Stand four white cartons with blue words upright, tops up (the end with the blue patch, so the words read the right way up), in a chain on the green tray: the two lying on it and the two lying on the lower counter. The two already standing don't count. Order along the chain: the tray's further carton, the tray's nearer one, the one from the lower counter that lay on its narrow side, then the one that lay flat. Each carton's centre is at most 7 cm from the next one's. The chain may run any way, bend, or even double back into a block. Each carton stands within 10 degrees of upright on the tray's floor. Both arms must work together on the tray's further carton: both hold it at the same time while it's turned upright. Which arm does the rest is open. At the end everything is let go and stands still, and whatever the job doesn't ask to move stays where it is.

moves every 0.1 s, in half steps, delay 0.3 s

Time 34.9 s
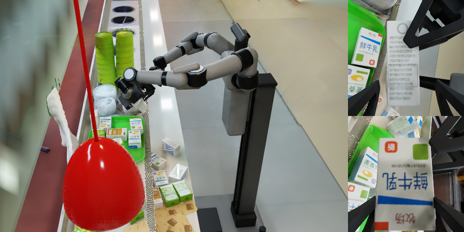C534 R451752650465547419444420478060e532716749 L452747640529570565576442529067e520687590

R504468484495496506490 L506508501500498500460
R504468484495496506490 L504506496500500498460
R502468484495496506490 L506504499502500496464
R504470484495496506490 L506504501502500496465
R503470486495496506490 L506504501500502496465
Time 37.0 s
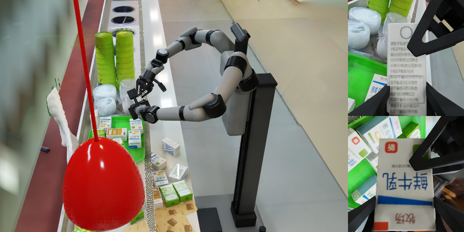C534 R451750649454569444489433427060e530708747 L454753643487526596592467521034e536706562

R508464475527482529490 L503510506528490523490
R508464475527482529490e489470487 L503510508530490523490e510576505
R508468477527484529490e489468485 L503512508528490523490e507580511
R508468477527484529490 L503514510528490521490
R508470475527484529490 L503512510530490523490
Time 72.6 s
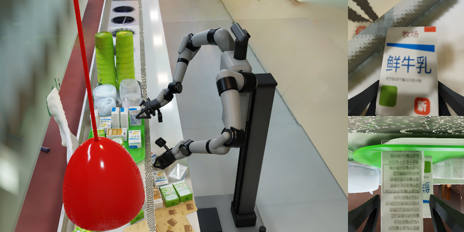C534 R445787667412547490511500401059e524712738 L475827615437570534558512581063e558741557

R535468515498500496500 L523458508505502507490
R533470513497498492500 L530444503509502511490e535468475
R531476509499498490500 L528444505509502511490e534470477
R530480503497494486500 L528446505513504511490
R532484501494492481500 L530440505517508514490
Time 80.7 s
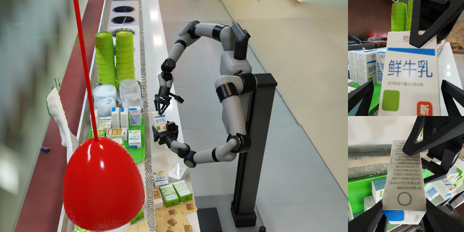C534 R478770641477579444531451418036e526695739 L479778635454474585588499547083e565749558

R472498521520510506490 L542514436
R463496525524512506490 L540516436
R458488522521512508490 L540516436
R458488522521512508490 L543518432
R458488522521512508490 L543518432
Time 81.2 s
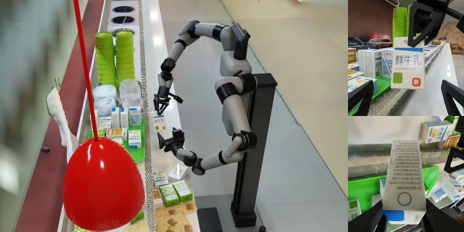C534 R475772644474584452528459413036e525694738 L487778620454473585588499548083e570743554

R450490523525514508490 L526516460
R441492525529514509490 L511512487
R442498519525514508490 L506506501
R451502511521510508490 L506506501
R465506505516508506490 L506506501
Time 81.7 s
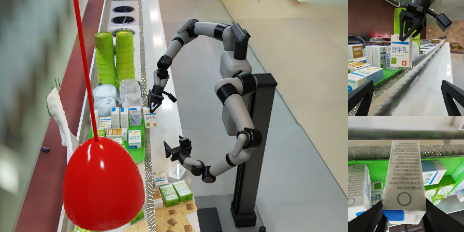C534 R464771651465590474519480404036e523691734 L494780606454474585588499548083e573738551

R470506499510504505490 L506506501
R474504498506504505490 L506506501
R478508500506504503490 L506506501
R482508500506504503490 L504504500
R484506500
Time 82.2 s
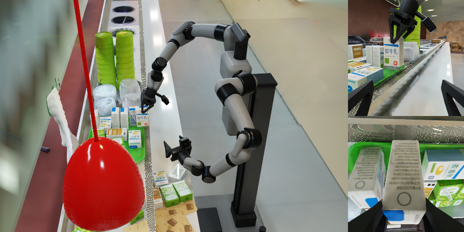C534 R455773653460591490513495401036e518692728 L494780606454474585588499548083e573738551

R486506499
R486504501504502502490
R486504501
R488502499504502502490
R490502501
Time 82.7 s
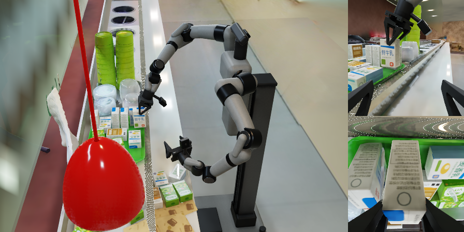C534 R452775653459591494511498401036e516694726 L494781606453474585588498548083e573738551

R494502501
R494500503
R496498504
R496498504
R496498502
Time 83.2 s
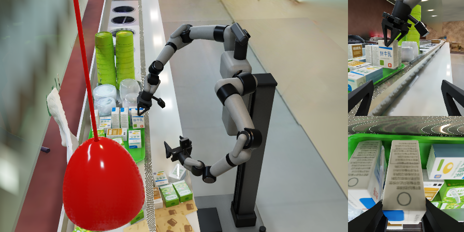C534 R450776652459591496510500401036e515694724 L494781607454474585588498548083e573738551

R496498502
R496498502
R496498502
R496498502
R498498502
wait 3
R492508501
R488514503500502502490
R484520500
R488522497500500502490
R492522495
R499520494
R500516496
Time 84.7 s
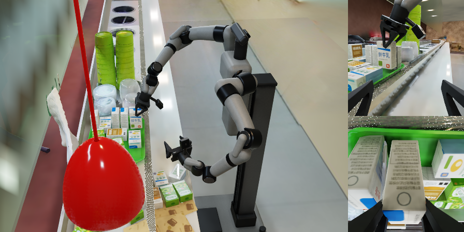C534 R447778654457590498509502400036e514696723 L494781607454474585588498548083e573738551

R502514498
R502508498498500500516
R502504498498500500516
R502504498500500500515
R502504498
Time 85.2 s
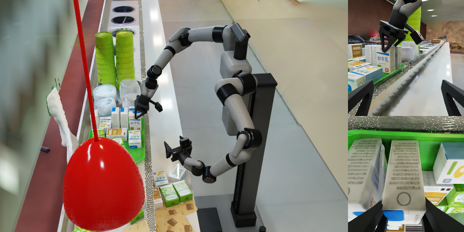C534 R446782653456590497509502400036e513698722 L494781607454474585588498548083e573738551

R504504498
R504504498
R504504500
R526464502
R546426504
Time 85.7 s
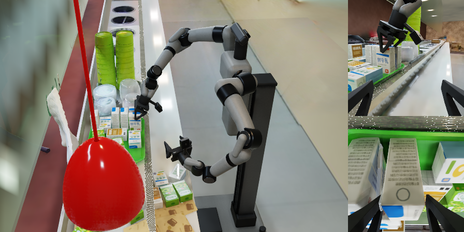C534 R446781653456590497509501400050e513698723 L494781607454474585588498548083e573738551

R560424508500500500515
R559450518500502500515
R563472518502502498510
R543488516
R533486511500502498515
R535490509500502498515
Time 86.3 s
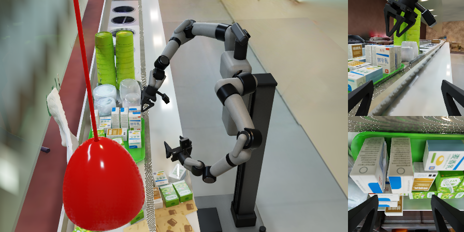C534 R457767653455589496510500400064e519689728 L494781607454474585588498548083e573738551

R541492510500500498509
R535494507
R525496510
R521498510
R519500508
